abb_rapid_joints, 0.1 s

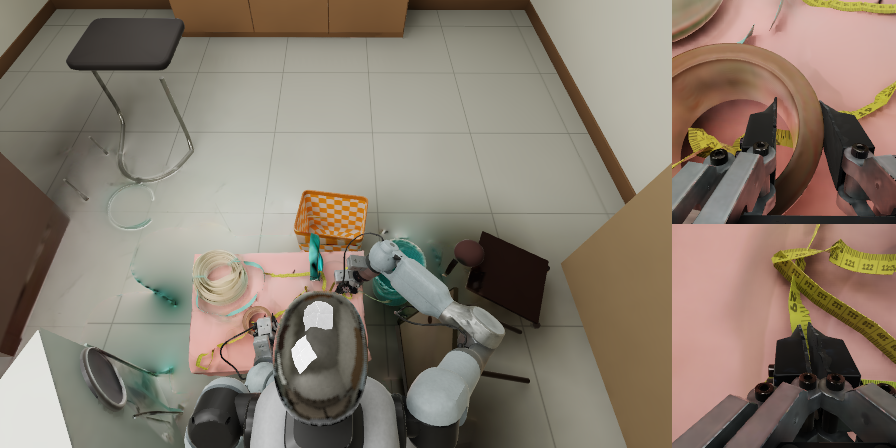R joints -11 56 -32 84 4 -25 -67, 454 -14 459, -7 53 -85, 99 14 0, 3. L joints 97 -69 -14 -129 -26 21 -39, 356 220 489, 82 14 -55, 17 -98 1, 24. Camera -87 -21 1756, 55 0 -84, 1 -100 0
T_ROB_R: MoveAbsJ [-11.2,55.7,-32.2,84.1,3.6,-25.3,-67.1], vmax, fine, tool0;
T_ROB_R: g_MoveTo 3.4;
T_ROB_L: MoveAbsJ [97.4,-69.0,-13.6,-129.2,-25.6,21.0,-38.8], vmax, fine, tool0;
T_ROB_L: g_MoveTo 23.6;

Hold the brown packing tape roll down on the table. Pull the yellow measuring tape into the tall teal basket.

T_ROB_R: MoveAbsJ [-11.4,55.5,-32.2,84.0,3.6,-25.4,-67.0], vmax, fine, tool0;
T_ROB_R: g_MoveTo 0.0;
T_ROB_L: MoveAbsJ [97.5,-69.0,-13.6,-129.2,-25.5,20.9,-38.8], vmax, fine, tool0;
T_ROB_L: g_MoveTo 0.0;
